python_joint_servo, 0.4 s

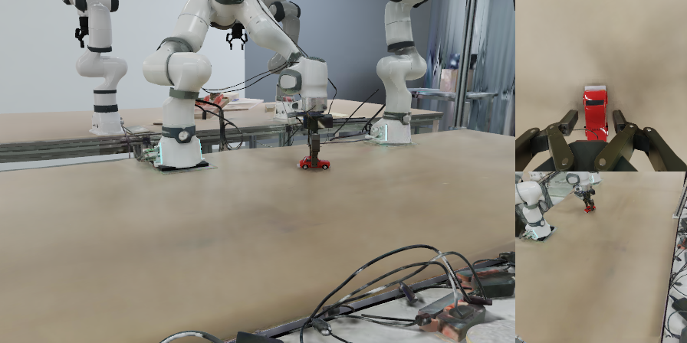R joints 129 38 -63 -138 59 142 140, 238 416 19, 2 2 -100, -88 48 -1, 64. Camera 1484 -453 376, -86 45 -25, 46 89 0
arm.servo_j([2.251, 0.655, -1.093, -2.400, 1.023, 2.476, 2.440])
arm.gripper.move(0.064)

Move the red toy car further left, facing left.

arm.servo_j([2.252, 0.657, -1.093, -2.405, 1.072, 2.491, 2.392])
arm.gripper.move(0.057)
